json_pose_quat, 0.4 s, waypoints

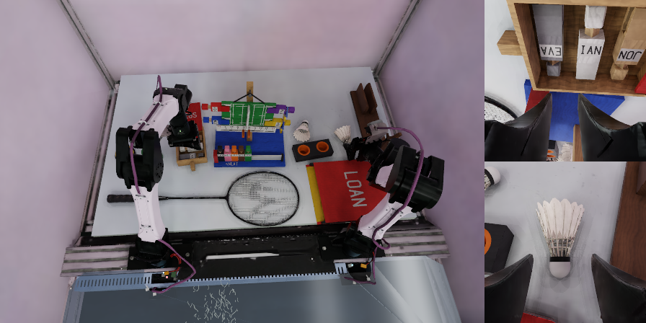R 369 -381 50, 92 26 -29, 27 -96 -1, 62. L 377 194 67, -6 -2 -100, 99 10 -7, 25. Camera -184 38 978, 47 -1 -88, -4 -100 -2
{"right": {"position": [0.369, -0.381, 0.050], "rotation": [0.085, -0.795, -0.108, -0.591], "gripper": 0.062}, "left": {"position": [0.377, 0.194, 0.067], "rotation": [0.018, -0.669, -0.743, 0.028], "gripper": 0.025}}

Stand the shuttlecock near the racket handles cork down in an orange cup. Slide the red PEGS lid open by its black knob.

{"right": {"position": [0.345, -0.364, 0.065], "rotation": [0.056, -0.889, -0.090, -0.445]}, "left": {"position": [0.365, 0.191, 0.037], "rotation": [0.048, -0.665, -0.744, 0.049]}}
